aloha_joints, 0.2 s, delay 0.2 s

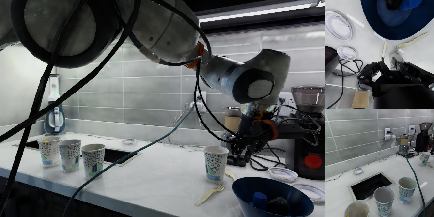R joints -20 49 18 -65 6 118 -79, 786 -43 99, 12 32 -94, -93 36 0, 31. Camera 254 -402 327, 52 85 -10, 85 -53 0
[-0.346, 0.859, 0.316, -1.134, 0.107, 2.058, -1.378, 0.37]

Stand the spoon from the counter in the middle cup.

[-0.317, 0.974, 0.305, -1.049, 0.085, 2.084, -1.404, 0.37]
